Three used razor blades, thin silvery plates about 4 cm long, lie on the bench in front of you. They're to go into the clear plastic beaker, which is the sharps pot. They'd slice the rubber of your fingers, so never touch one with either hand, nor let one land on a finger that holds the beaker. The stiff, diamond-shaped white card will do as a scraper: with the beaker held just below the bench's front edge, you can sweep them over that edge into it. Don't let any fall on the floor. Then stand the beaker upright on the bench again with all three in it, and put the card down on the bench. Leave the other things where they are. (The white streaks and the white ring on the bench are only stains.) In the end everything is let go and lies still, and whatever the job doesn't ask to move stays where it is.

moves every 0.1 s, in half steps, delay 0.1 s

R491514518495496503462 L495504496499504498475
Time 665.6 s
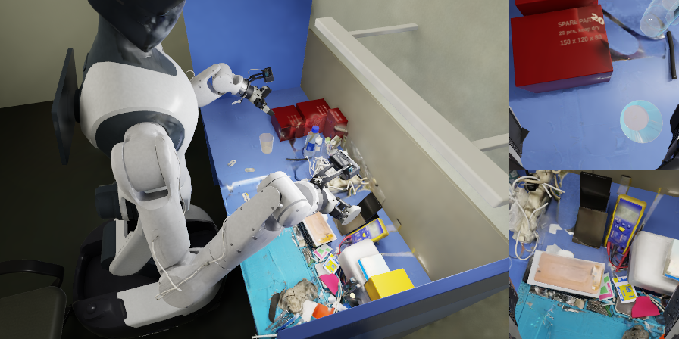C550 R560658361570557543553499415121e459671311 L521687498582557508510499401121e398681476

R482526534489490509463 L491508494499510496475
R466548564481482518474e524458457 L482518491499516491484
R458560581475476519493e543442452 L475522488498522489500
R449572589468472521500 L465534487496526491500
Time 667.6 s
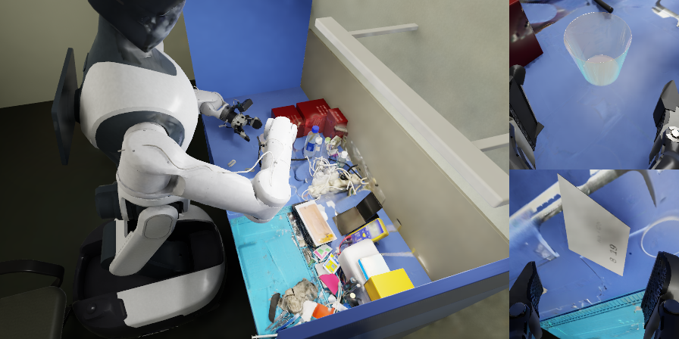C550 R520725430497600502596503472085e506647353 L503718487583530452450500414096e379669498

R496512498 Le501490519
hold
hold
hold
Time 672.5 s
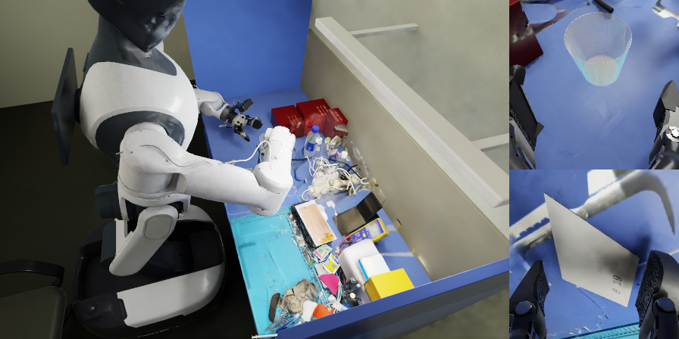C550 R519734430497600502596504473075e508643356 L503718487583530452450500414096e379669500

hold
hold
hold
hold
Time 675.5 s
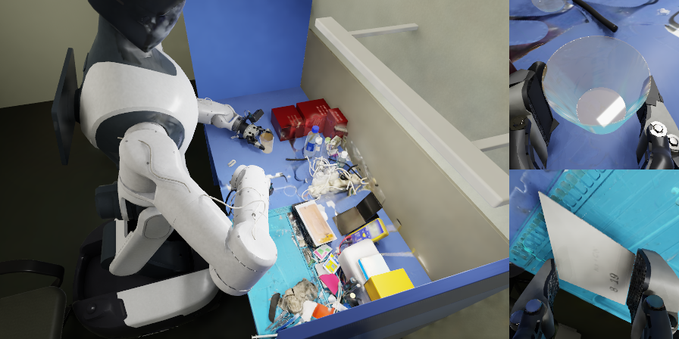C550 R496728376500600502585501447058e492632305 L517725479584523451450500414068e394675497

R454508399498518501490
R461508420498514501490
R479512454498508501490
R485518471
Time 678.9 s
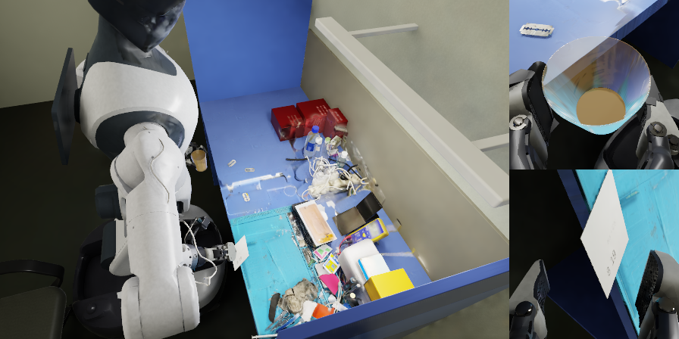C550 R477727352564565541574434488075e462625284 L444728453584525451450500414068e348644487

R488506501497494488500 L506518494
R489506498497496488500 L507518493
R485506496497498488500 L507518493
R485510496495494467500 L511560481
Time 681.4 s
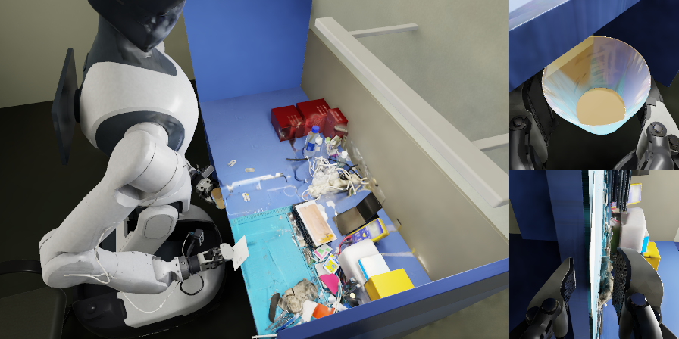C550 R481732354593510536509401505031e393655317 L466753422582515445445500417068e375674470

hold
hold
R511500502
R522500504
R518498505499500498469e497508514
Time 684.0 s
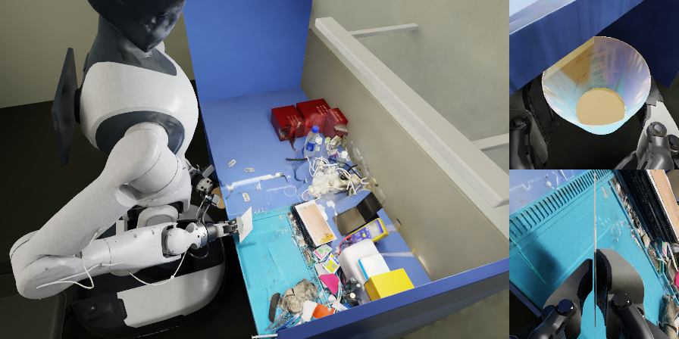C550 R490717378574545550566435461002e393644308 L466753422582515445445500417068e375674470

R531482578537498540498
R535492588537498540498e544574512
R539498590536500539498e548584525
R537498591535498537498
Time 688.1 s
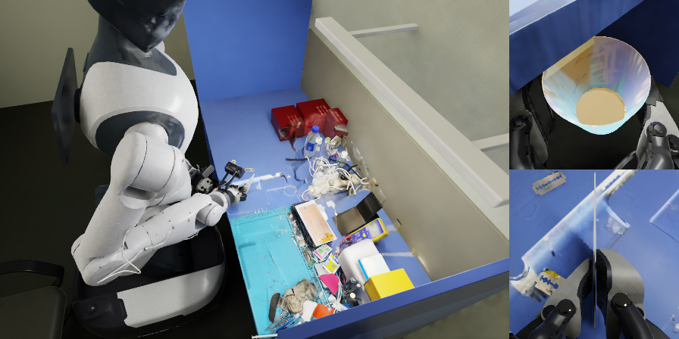C550 R491723418548549573585497447002e404669322 L466753422582515445445500417068e375674470

R502502496
R502500496
R502500496
R496500501498480501498
R489498505498460504498
R491500504497452502498
R493502504497454502498
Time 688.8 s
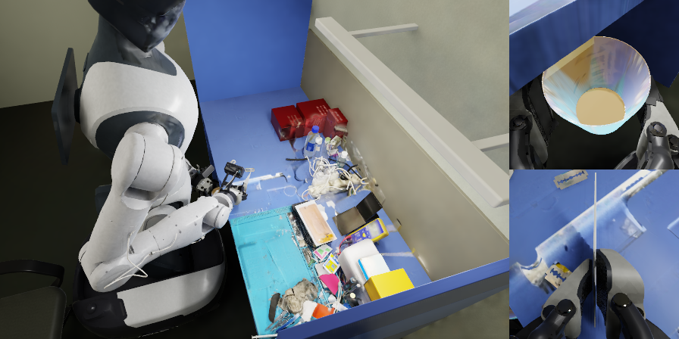C550 R488723419528550582595500468002e411671319 L466753422582515445445500417068e375674470

R501506502497474499498
R506508498499492498498
R501508497
R498506497
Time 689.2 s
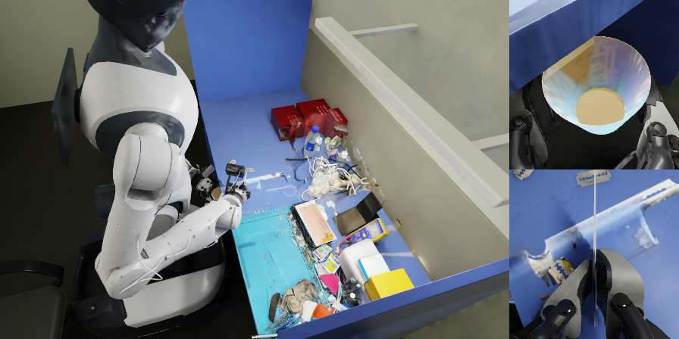C550 R488723420519550585598500479002e418673316 L466753422582515445445500417068e375674470

R498506497
R498506497
R498506497
R498506497
R498506497
R498506497
R487506499
R475506502
R465506505
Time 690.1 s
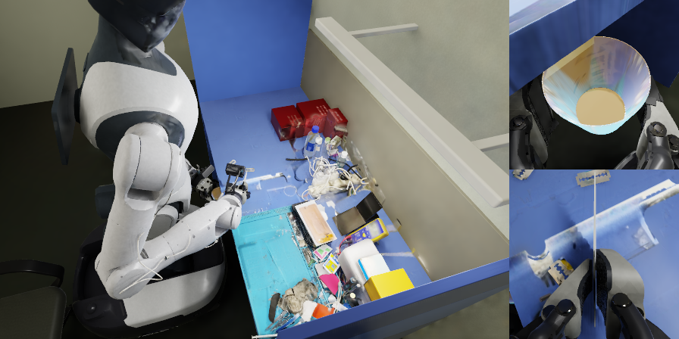C550 R488723420519550585598499478002e418673316 L466753422582515445445500417068e375674470

R455506508
R453506510
R452504508
R454504507
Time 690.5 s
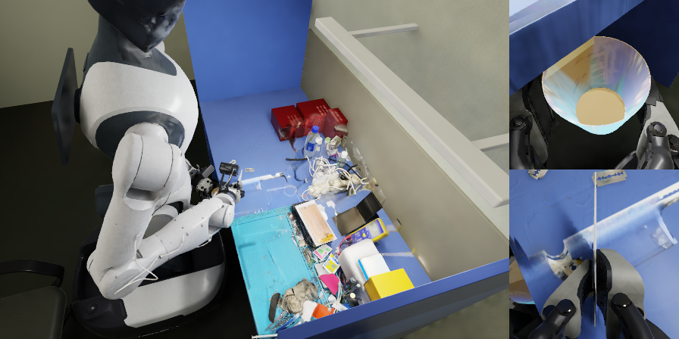C550 R482723421520550584598498478002e415671316 L466753422582515445445500417068e375674470

R457504507
R472504505
R482504502
R490504499
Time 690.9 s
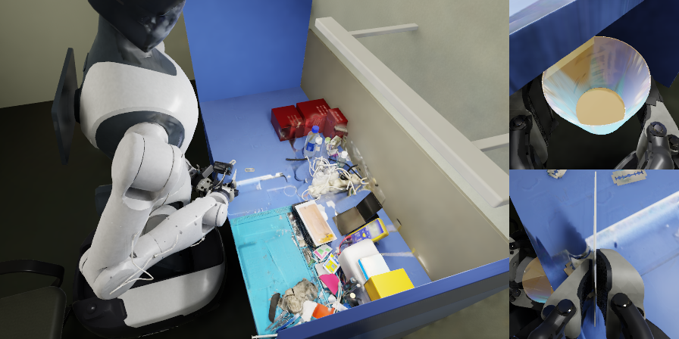C550 R477723422519550584598499478002e412669315 L466753422582515445445500417068e376674470

R490504499
R490504499
R491504501
R491504501
R491504501
R492504498 L501500494
R492504498 L503500491500502500490
R476504504 L506500487500504500490
R461504507 L506500487500506500490
R451504509 L503500491
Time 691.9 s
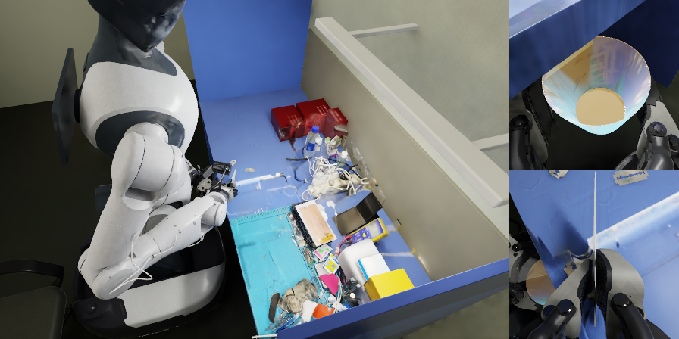C550 R475723423520550584598498478002e411669315 L467753421582515444444499417068e376675470

R449504510 L502500496
R449504510
R449504510
R465490505
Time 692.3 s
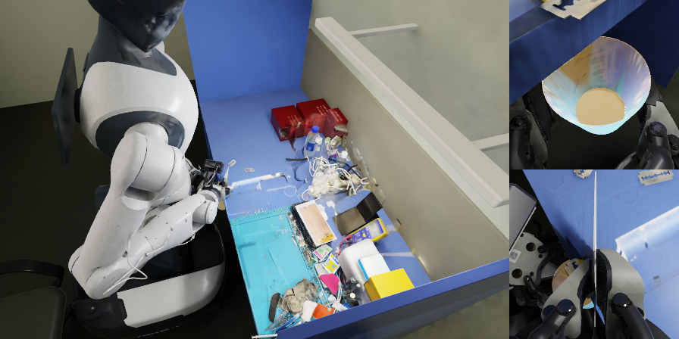C550 R468723425520550584598498478002e407666314 L467753420581515443443499418068e377675470

R479474502
R494476502
R499484503
R500494500
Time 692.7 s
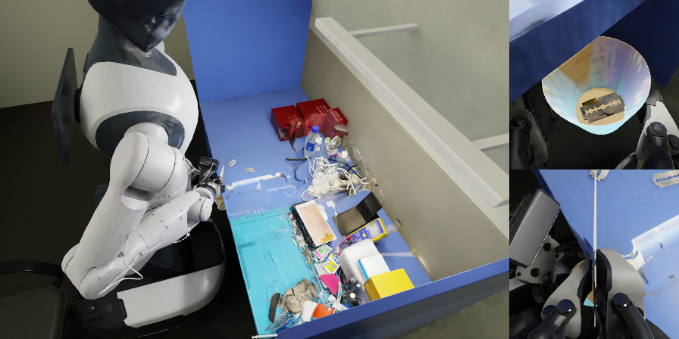C550 R464721425518551584598499479002e405664314 L467753420581515443443499418068e377675470

R500494500
R501494502
R499494503
R501496502
hold
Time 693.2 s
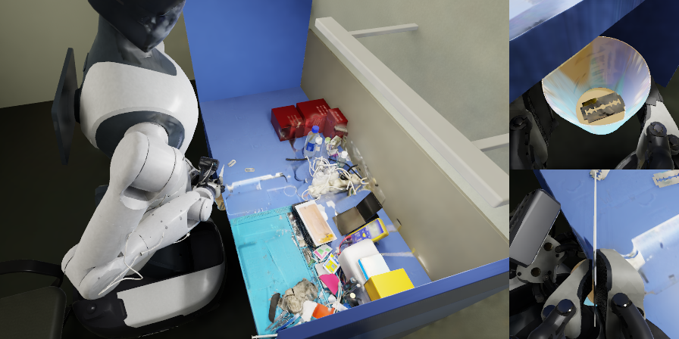C550 R464721425518551584598500479002e407665314 L467753420581515443442499418068e377675470

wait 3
R516492509500496500498
R531486518500494500498
R570488540501482497498 L495500521500494500490
R592494559501472497498 L489500541500488500490
R623494572501468494498 L483500564500482500490
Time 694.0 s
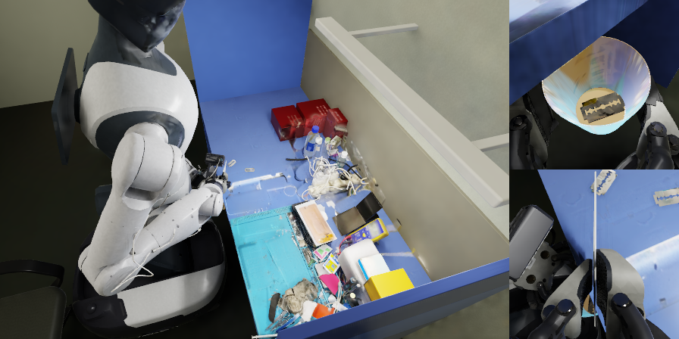C550 R473720432505551586600502493002e419673321 L466753423583515446445499416068e375674471

R629494577501464494498e683570572 L481500573500480500490
R631494581501464494498e704540568 L481502566500482500490
R628498576500462493498 L484500554500484500490
R606498561498470494498 L491502530501492502490
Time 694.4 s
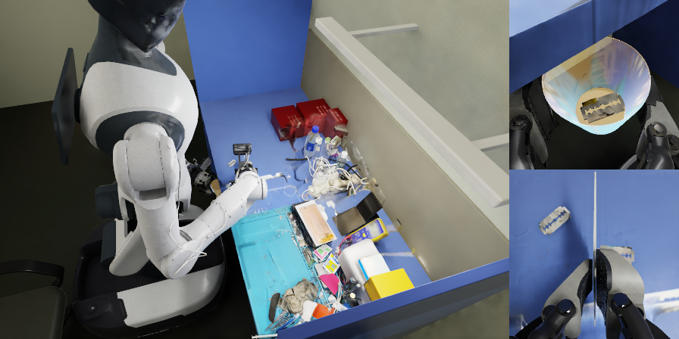C550 R495720446482550584598501520002e449683334 L464753436589514457456499410068e372672472

R582494551499480496498e627476552 L495502511
R542496530501490497498e575480519
R519502504
R502504499
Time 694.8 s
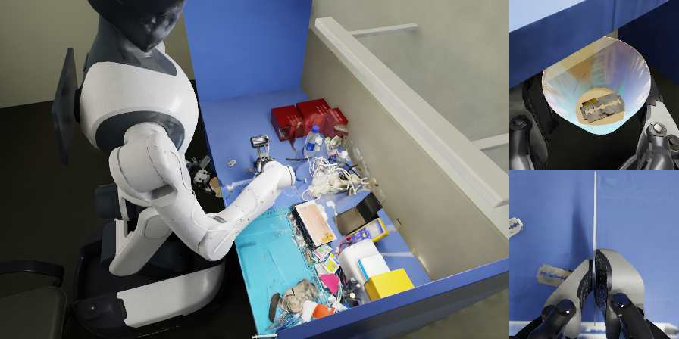C550 R505718453476550583596499529002e467682342 L463753437589515457457499410068e371672472

hold
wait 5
R492512506
R482524512
R481528511e513492491
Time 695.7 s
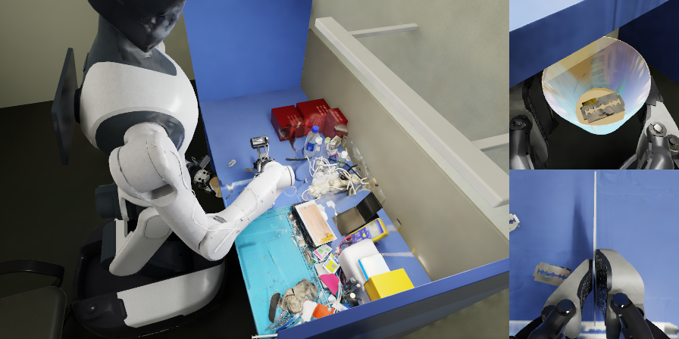C550 R505720454476551583596498528002e468681342 L463753437589515458457499410068e371672472

R485528503e525488483
R494518492
R497508492
R486508490e516488477
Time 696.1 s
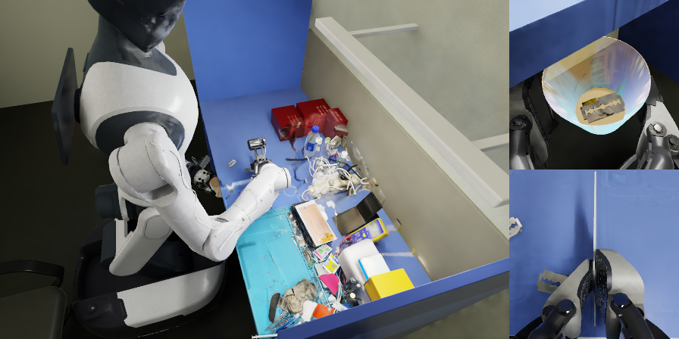C550 R502723455476550583596499529002e470680340 L463753437589515458457499410068e371672472

R476506490e517486467
R460508483
R454506482
R443508480
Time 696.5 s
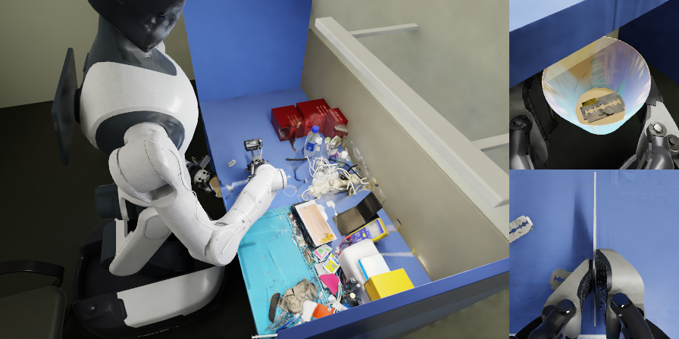C550 R498723454477550583596498528002e471678335 L463753437589515458457499410068e371672472

R438508479e489492459
R433506480e493488457
R434508477
R437508477
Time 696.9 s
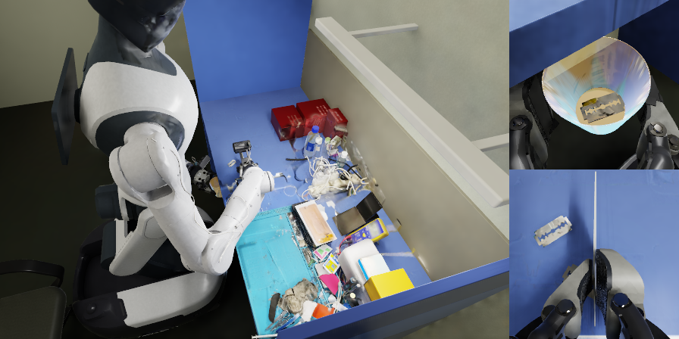C550 R487723451477550583596498528002e468678328 L463753437589515458457499410068e371672472

R432506478
R432506478
R432506478
R444506482
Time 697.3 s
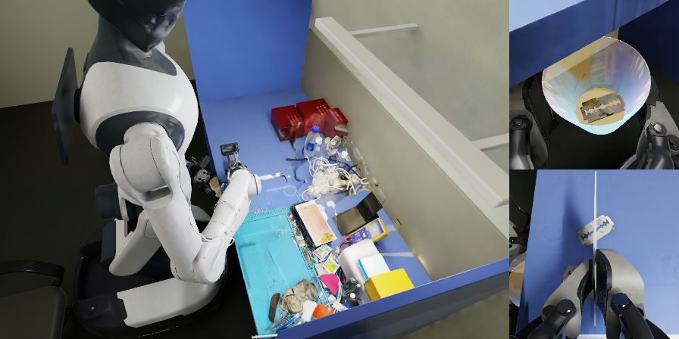C550 R474723447477550583596498528002e462677322 L463753437589515458457499410068e371672472

R451506485
R472506490
R486506493
R495506496
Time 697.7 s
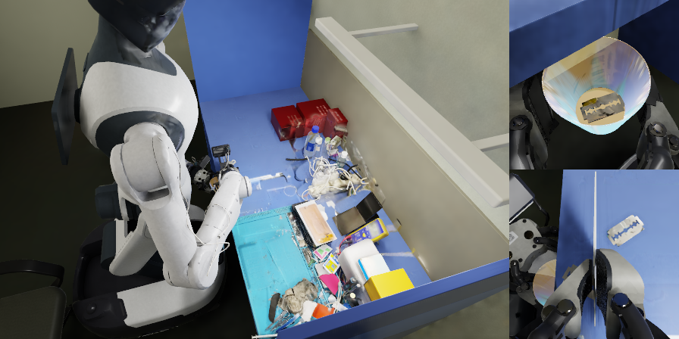C550 R469723445476550583596498528002e460677319 L463753437589515458457499410068e371672472

R495506496
R495506496
R495506496
R495504496
R497504495
R498504497
R498504497
R498504497
R486504493
R472504490
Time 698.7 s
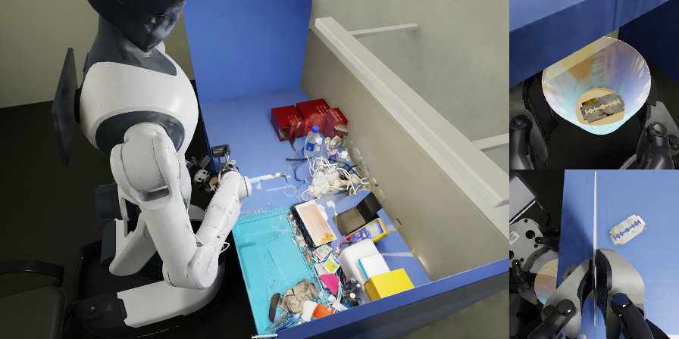C550 R468723445476550583596498528002e459676319 L463753437589515458457499410068e371672472

R463504488
R458504487
R459506486
R459506486
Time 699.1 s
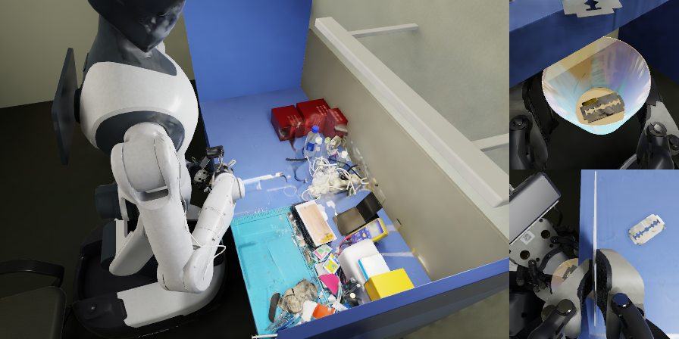C550 R462723443477550583596498528002e456676316 L463753437589515458457499410068e371672472

R474490491
R487476494
R498474501
R503482505
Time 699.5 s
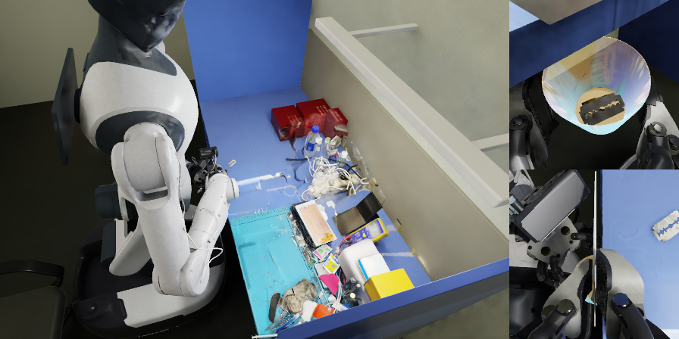C550 R457722441475552582596499529002e455675314 L463753437589515458457499410068e371672472

R505492504
R505492504
R506492506
R506492506
R505494504
R502494503
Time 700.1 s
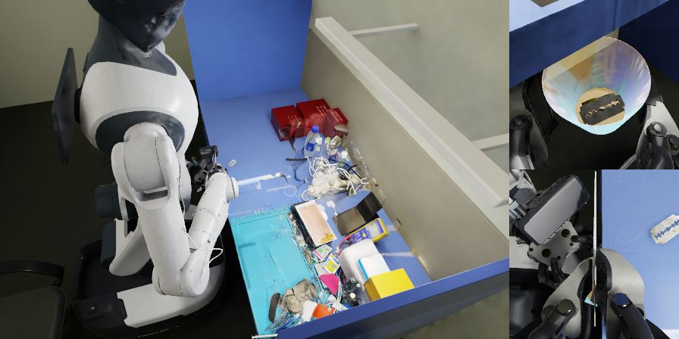C550 R458721441476551582596499529002e455675314 L463753437589515458457499410068e371672472

R501496502
hold
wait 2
R516494509
R528488517
